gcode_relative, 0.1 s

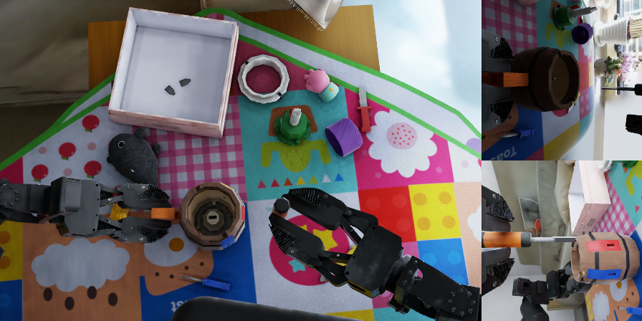R 279 -55 227, 59 77 -25, -79 61 1, 20. L 314 126 67, -8 -88 -48, -100 9 0, 16. Camera 144 16 1115, 23 -2 -97, -9 -100 0

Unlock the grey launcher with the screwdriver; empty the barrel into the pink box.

T1 G91 G1 X0.5 Y2.1 Z1.1 A0.1 B0.1 C0.0 S0.0
T2 G91 G1 X0.0 Y0.0 Z0.0 A0.0 B0.0 C0.0 S0.0
